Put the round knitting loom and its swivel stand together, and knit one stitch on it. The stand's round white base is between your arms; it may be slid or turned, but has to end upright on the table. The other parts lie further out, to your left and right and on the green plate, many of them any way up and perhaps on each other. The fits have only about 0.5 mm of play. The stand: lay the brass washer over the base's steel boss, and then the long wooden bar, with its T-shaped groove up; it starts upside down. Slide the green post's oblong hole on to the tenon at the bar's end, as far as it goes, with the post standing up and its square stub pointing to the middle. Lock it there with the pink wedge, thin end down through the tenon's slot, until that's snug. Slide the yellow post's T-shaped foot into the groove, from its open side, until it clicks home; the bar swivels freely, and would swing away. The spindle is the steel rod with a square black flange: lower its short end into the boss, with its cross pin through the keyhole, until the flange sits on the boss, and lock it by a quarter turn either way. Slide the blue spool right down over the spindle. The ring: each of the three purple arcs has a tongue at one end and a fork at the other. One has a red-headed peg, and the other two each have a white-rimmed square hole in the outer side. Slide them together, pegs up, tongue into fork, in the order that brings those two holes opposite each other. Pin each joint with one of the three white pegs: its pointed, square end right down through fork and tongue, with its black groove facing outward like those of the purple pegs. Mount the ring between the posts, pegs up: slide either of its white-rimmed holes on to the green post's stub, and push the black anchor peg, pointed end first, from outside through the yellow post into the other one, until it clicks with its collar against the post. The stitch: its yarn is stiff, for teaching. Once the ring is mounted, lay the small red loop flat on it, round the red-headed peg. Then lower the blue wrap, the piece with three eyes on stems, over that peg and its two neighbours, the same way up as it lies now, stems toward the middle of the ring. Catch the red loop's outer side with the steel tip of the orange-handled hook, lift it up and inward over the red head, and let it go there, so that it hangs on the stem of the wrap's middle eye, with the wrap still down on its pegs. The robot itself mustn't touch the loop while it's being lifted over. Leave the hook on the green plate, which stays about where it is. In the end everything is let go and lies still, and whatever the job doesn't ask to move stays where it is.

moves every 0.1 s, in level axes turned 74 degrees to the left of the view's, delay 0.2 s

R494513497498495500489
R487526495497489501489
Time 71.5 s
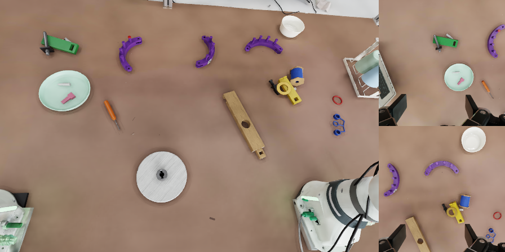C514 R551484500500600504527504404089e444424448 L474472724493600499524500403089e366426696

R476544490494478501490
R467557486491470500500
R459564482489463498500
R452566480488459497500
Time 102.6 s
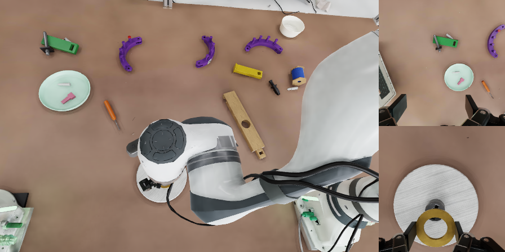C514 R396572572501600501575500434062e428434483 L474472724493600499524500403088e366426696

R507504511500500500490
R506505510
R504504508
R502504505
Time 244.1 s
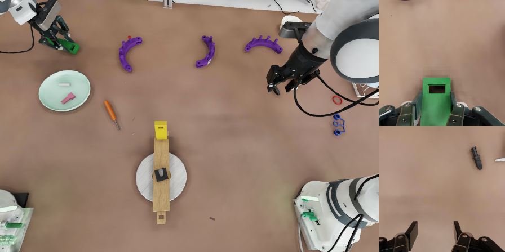C514 R484539507499600501534501406058e415420424 L498585714510593465401510497044e392459729

hold
hold
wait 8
L501499502
L501499502
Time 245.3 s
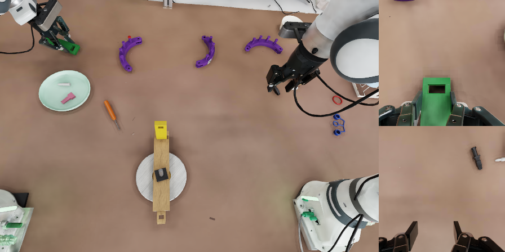C514 R484539507499600501534501406058e415420424 L497586714510593465400509498044e391459729

L502499502
L502499501
L502499500
L502499500
L502499500
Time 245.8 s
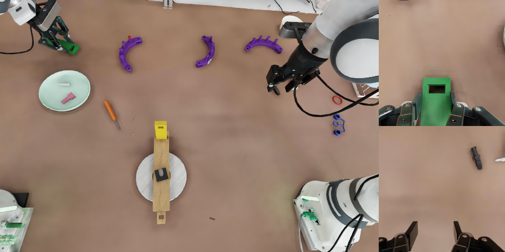C514 R484539507499600501534501406058e415420425 L497585714510593465400510497044e391458729

L502499500
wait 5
R515501508500501500506 L501485500
R530503515500501500506 L501470500
R554505525500501500506 L499446494503503501490
R573510533 L494429488506505502490
R589515537499501501500 L483420475509508503490
R597520540499502502500 L473418465512510503490
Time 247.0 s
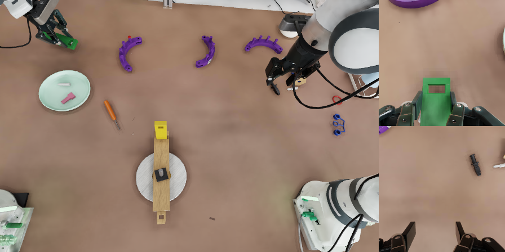C514 R491537509501600501533501406065e418419429 L499577714511593466401511498044e389454727

R601522539499505501500 L458428454515512502490
R602522537500507501500 L448438449517512502490
R603521529500512499500 L439451445518512501490
R602520522501517499500 L434458445518512501490
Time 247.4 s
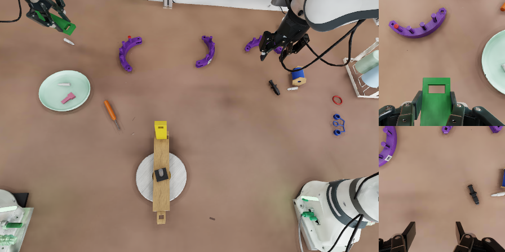C514 R513539516502600501531500405065e430420445 L497555704509596472401511508044e382442718

R598519509501526497500 L431465445518512500490
R594519499501535496500 L431468444517511498490
R577519489500541494500 L431471442516511497490
R563518484499544493500 L432472441515510495490
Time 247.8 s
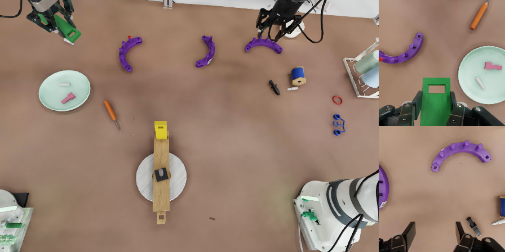C514 R546543521506600501511500401065e448429463 L478541683505599489404508526044e365426698

R546517481499546493500 L433475441515511494490
R536516478498547492500 L435476441515511493490
R527514476496547491500 L436478441514512492490
R522514474494546491500 L436480439513511492490
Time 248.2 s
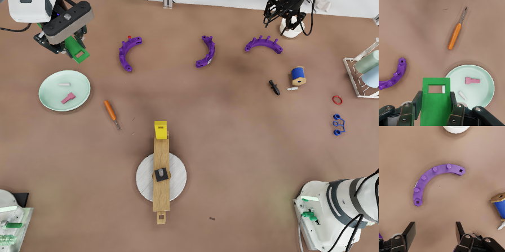C514 R563548513511599495466499406065e456436469 L458536663507600504408505538044e345421677

R518513473492546491500 L436482438512511492490
R515513471491545492500 L436484437512511491490
R511512470490546493500 L436486436511511491490
R509511469489546494500 L436488435510512491490
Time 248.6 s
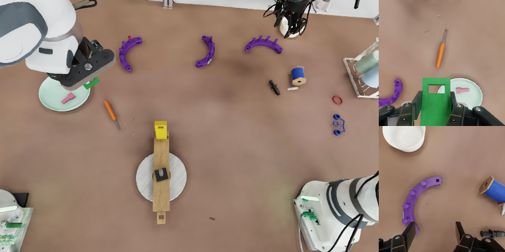C514 R568551505512598485425499434065e457438473 L439533644514597518414503551044e323424664

R507510469488546495500 L436490434509512491490
R506510470487545496500 L436492433509512491490
R505510472487545498500 L436495432508512490490
R504511474488545499500 L436497431508512490490
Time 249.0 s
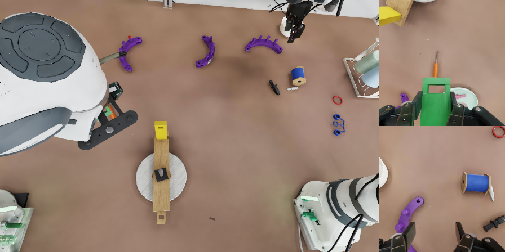C514 R568553494505596472403498477065e459442477 L419534625525592529421502561044e305430661

R503512478489546500500 L437497429508513490490
R503513479490546500500 L438497428509513490490
R503514479491546501500 L439499427509514490490
R503514480491546502500 L440501427510514489490
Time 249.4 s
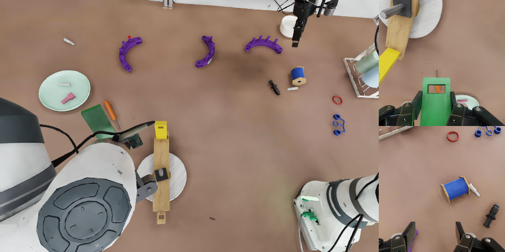C514 R565555485488592462403498525065e464449481 L399539607538586535429503571044e293436661

R502514481492546504500 L441505427509514488490
R502514482493546505500 L443508427509514487490
R501514484494545505500 L445513428509515485490
R501515485494544506500 L446518428510515484490
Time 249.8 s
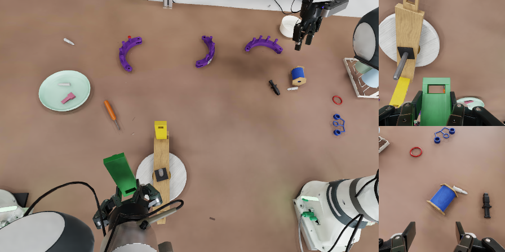C514 R563557477466588466427498568065e473459480 L379545589551578537440501580044e287442657

R499515487495544507500e534543482 L450528431509516482490
R499515488496543507500e528555494 L454537434509517481490
R496521492496530505500 L468543447508516481490
R493528495495516502500 L480546458507515482490
